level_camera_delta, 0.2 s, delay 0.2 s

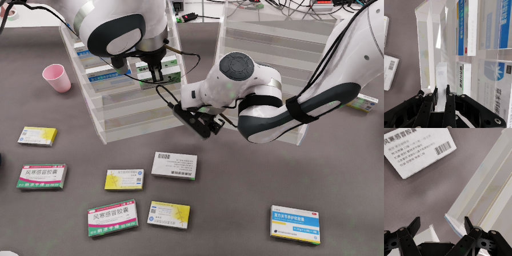R -14 745 474, -27 94 22, -74 -35 58, 88. L -124 584 536, -7 97 24, -24 -25 94, 19. Camera 799, -3 86 52, 100 4 0

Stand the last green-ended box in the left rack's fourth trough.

R499510498498500500501 L501526500500501499499
